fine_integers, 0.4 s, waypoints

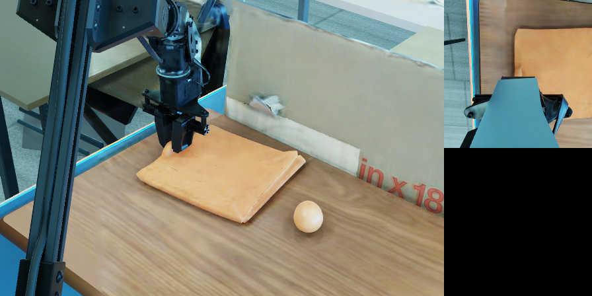R 357 230 23, -1 -1 -100, 11 -99 1, 9. Camera -161 -325 519, 61 56 -56, 68 -74 0
35655,22989,2298,31243,1674,-227,857

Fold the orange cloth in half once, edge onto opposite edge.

36356,19481,9128,32673,1714,-34,0
